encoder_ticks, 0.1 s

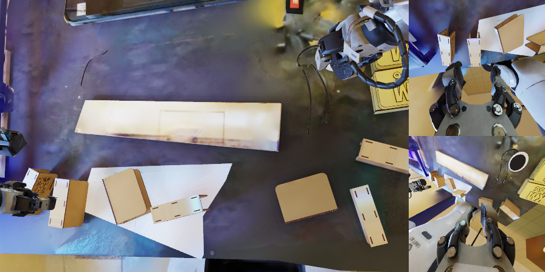R joints 4 -29 14 -91 26 21 87, 416 -221 266, -5 52 -85, 18 -83 -52, 18. L joints 135 -6 -129 -135 0 30 -78, 230 322 150, -3 -7 -100, -16 -98 8, 61. Camera 235 -201 859, 14 25 -96, -1 -97 -26
2092,1715,2202,1012,2344,2288,3041,18,3579,1985,576,515,2051,2387,1158,61

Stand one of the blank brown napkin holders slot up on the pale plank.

2268,1637,1942,1121,2503,2253,3045,18,3650,2152,626,599,1931,2411,1269,61
